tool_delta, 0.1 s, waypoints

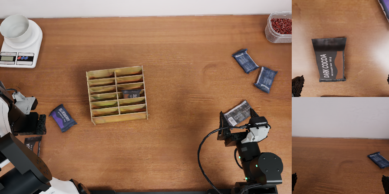R 259 713 230, -13 7 99, 99 6 13, 87. L -397 808 197, -2 99 -12, 100 3 5, 87. Camera 901, -2 93 37, 100 2 0

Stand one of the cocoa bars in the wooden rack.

R500500500 L499468509507482495500
